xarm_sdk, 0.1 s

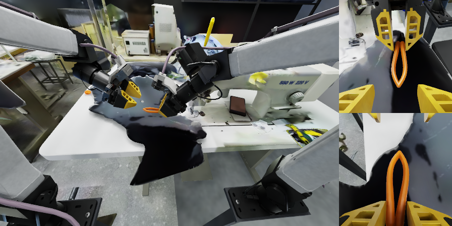R 260 -1 143, 11 72 -69, 98 -19 -5, 19. L 285 90 173, -18 -85 -50, -98 20 2, 43. Camera -74 2 428, 74 -7 -67, -7 -100 2
right.set_servo_cartesian([259.7, -0.5, 143.0, -176.0, -46.2, 76.0])
right.set_gripper_position(172)
left.set_servo_cartesian([285.4, 90.0, 173.5, 178.1, -60.0, -100.1])
left.set_gripper_position(390)

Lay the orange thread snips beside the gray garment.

right.set_servo_cartesian([265.7, 4.9, 160.1, -179.0, -48.9, 79.9])
right.set_gripper_position(126)
left.set_servo_cartesian([286.5, 90.1, 173.3, 178.2, -59.7, -100.2])
